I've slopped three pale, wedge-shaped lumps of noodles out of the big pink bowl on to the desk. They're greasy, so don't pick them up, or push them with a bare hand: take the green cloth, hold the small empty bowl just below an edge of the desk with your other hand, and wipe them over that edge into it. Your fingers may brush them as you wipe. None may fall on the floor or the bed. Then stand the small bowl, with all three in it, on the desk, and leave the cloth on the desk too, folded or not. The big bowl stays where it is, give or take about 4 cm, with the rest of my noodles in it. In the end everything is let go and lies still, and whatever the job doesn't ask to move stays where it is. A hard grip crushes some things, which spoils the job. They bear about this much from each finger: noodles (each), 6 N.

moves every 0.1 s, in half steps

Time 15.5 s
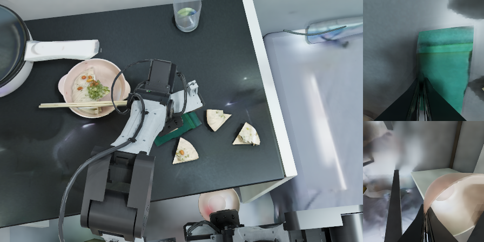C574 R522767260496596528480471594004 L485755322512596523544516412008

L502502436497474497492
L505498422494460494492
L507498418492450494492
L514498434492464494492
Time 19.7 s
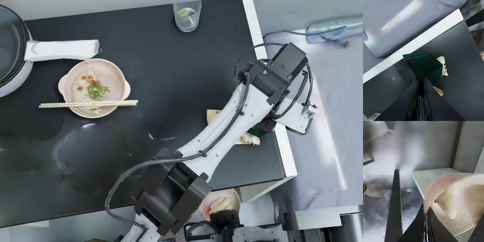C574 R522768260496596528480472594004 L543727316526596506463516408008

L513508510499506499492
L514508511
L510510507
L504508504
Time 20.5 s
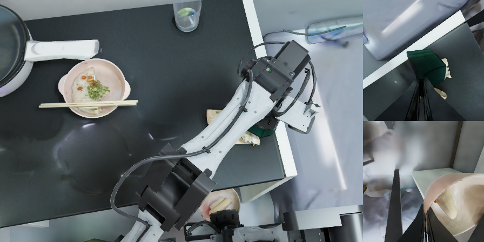C574 R522768260496596528480472594004 L545728317527596505461516409008

hold
hold
hold
hold
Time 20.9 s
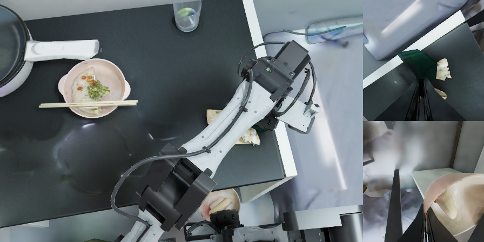C574 R522768260496596528480472594004 L545728317527596505461516409008

hold
hold
hold
hold
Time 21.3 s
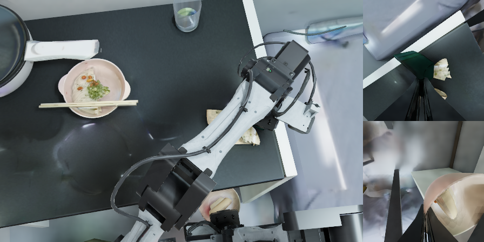C574 R522768260496596528480472594004 L545728317527596505461516409008

hold
hold
hold
hold
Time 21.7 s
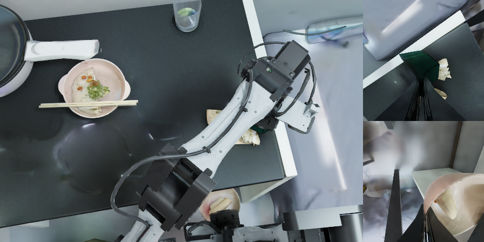C574 R522768260496596528480472594004 L545728317527596505461516409008

hold
hold
hold
hold
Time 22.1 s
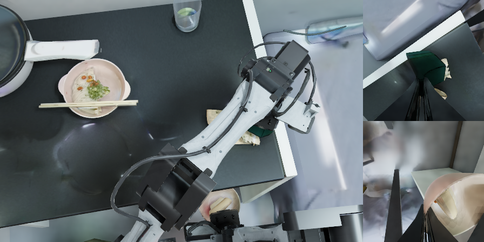C574 R522768260496596528480472594004 L545728317527596505461515409008

hold
hold
hold
hold
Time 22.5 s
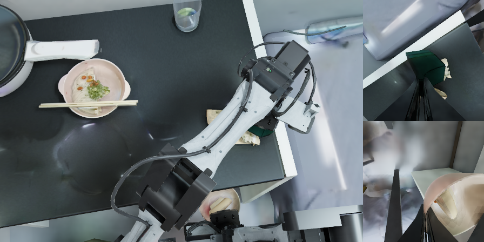C574 R522768260496596528480472594004 L545728317527596505461515409008

hold
hold
hold
hold
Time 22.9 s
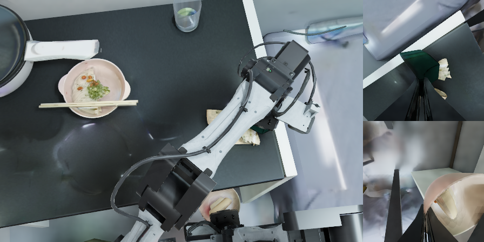C574 R522768260496596528480472594004 L545728317527596505461515409008

hold
hold
hold
L501524504
